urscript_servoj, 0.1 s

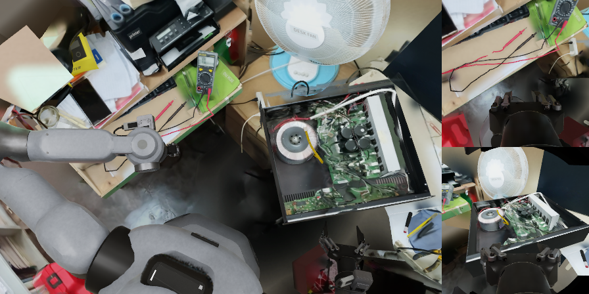R joints -116 72 71 136 23 -33 -36, 304 -339 150, 79 18 -58, 25 -97 4, 90. L joints -11 -15 62 -137 -155 -9 -78, 298 231 120, 19 1 -98, 54 -84 9, 48. Camera 128 -28 1255, 22 10 -97, 40 -92 0
servoj([-2.0257, 1.2538, 1.2441, 2.3707, 0.3949, -0.5748, -0.6361]) # right
rq_move(0) # right
servoj([-0.1966, -0.2647, 1.0825, -2.3832, -2.6976, -0.1489, -1.3539]) # left
rq_move(119) # left

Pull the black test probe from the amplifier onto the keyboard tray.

servoj([-0.2026, -0.2708, 1.0672, -2.4133, -2.7376, -0.2371, -1.3818]) # left
rq_move(112) # left
